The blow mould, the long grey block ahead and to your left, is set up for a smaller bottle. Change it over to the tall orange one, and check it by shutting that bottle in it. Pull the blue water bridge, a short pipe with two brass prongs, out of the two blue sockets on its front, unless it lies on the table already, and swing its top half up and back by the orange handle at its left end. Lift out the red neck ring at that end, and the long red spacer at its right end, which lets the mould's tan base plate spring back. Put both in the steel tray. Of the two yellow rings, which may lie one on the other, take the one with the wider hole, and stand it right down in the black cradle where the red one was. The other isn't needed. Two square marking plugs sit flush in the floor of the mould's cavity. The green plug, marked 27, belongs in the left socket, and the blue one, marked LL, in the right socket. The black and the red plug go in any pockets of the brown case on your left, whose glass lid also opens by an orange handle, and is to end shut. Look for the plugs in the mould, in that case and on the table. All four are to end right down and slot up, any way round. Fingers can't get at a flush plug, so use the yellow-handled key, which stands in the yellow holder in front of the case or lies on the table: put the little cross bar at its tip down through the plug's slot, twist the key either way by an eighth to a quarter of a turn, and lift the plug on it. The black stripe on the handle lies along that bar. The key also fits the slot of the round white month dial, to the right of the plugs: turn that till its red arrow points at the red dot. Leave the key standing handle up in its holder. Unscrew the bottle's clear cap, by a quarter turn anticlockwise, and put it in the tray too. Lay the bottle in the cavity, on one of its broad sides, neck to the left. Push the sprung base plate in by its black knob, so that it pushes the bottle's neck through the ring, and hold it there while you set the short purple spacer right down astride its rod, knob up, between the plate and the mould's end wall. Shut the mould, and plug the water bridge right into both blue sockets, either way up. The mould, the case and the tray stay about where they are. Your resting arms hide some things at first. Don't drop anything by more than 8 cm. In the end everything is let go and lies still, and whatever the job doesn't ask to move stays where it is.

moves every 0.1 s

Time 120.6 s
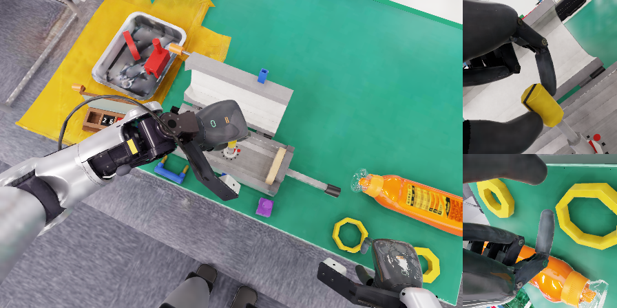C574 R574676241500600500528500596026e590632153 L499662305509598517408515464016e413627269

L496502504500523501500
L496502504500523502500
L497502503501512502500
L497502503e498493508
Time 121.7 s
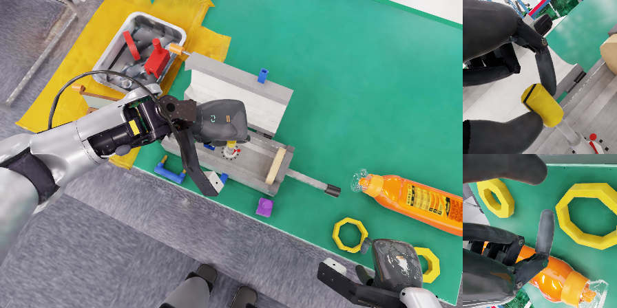C574 R574676241500600500528500596026e590632153 L499662305513598515402515487016e412621277

L496501503498506499500
L497499503497503499500
L498496502498500499500e495488510
L499492501e494486512
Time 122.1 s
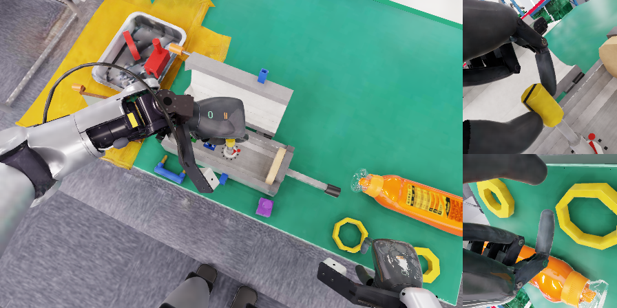C574 R574676241500600500528500596026e590632153 L498661306515598510402516491016e411618279

L499487502
L499476502502496502500
L498467501504492503500
L473473504503492501500
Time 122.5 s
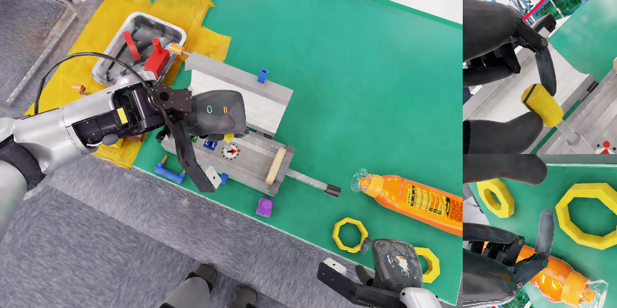C574 R574676241500600500528500596026e590632153 L497653306511598513402513486016e409615281

L448485506501492499500e449480492
L434496508500491500500e440474486
L433496507500492501500
L433496507500492501500
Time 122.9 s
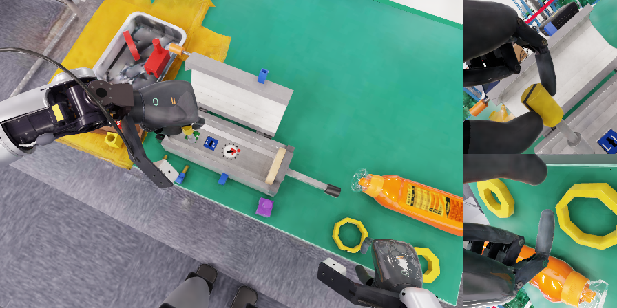C574 R574676241500600500528500596026e590632153 L475648308512598515404516475016e388606276

L433497506499491500500
L433497506499491501500
L432498505499492502500
L433497505499492501500
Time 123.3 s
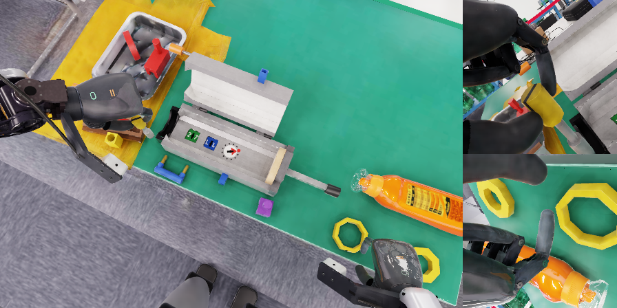C574 R574676241500600500528500596026e590632153 L446645311514598516409519462016e371585267

L431498506499492502500
L437499505499493503500
L443501503499493503500
L467515502499496502500
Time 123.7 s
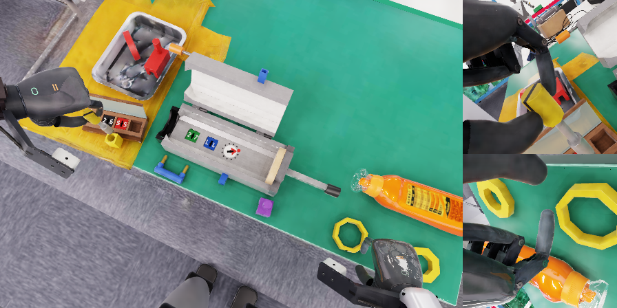C574 R574676241500600500528500596026e590632153 L424645313511598516413517453016e367567265

L488529500
L501520498
L502506499
hold
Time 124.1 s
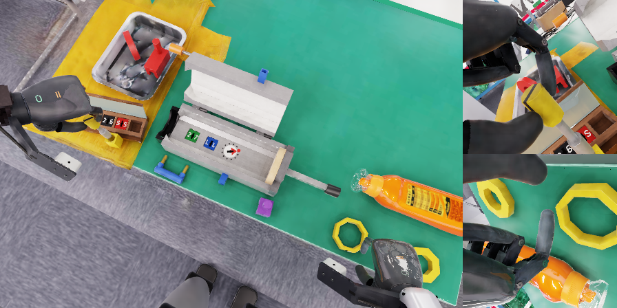C574 R574676241500600500528500596026e590632153 L422652312510598515413516453016e367572265

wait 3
L500500500
L500501499
L500503499
L500504499
L500505499
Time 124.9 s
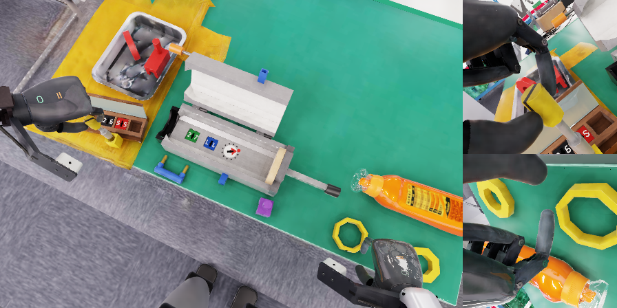C574 R574676241500600500528500596026e590632153 L422652312510598516413517453016e367573265

L500505499
L500506499
L499506500
L499506500
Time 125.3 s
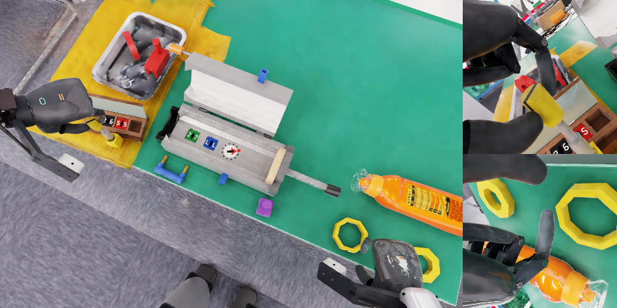C574 R574676241500600500528500596026e590632153 L422654312510598516413517453016e367574265

L500507499
L500507499
L500507499
L500506499
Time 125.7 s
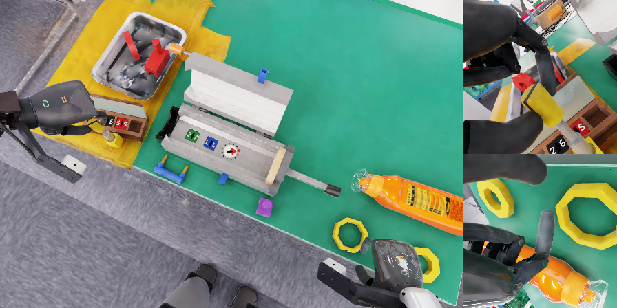C574 R574676241500600500528500596026e590632153 L422657312510598516413516453016e367577265

L500506499
L500507500
L500507500
L500506500
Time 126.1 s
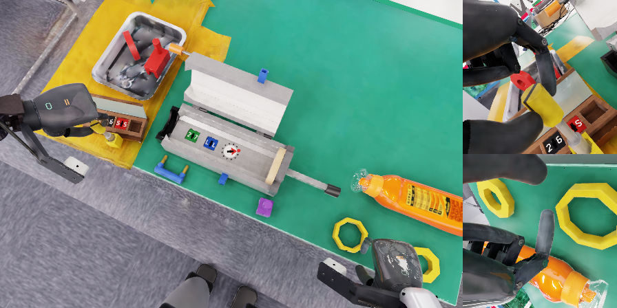C574 R574676241500600500528500596026e590632153 L422659312510598516413516453016e367580265

L500506499
L500506499
L501506500
L501505500
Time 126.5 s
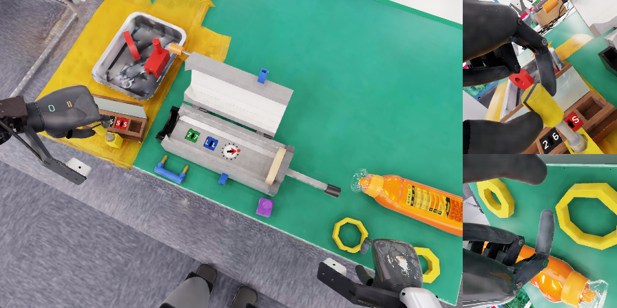C574 R574676241500600500528500596026e590632153 L422662312510598516413516453016e368582264

L500504500
L500502499
hold
hold
hold
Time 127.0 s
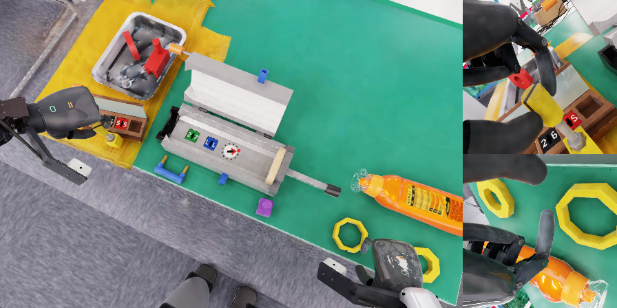C574 R574676241500600500528500596026e590633154 L422663312510598515413516453016e368583264

R494508507 L500500500500500499522
R489516514500502500500 L500500500500500499522
R489519513 L499500499499500500509
R493519509
